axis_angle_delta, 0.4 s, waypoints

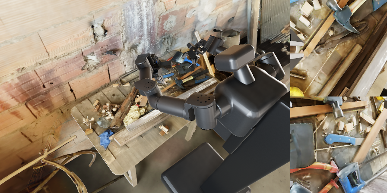R 540 -223 66, 18 62 -76, 97 -24 3, 107. L 481 57 97, -33 -26 -91, -62 78 0, 13. Camera -222 693 1175, 49 -35 -80, -57 -82 0

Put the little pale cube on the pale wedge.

right rotation: 0.86 -0.49 -0.14 0.1
left position: -4.5 -3.1 -1.5; rotation: -0.69 0.39 0.60 22.8; gripper: 0.7
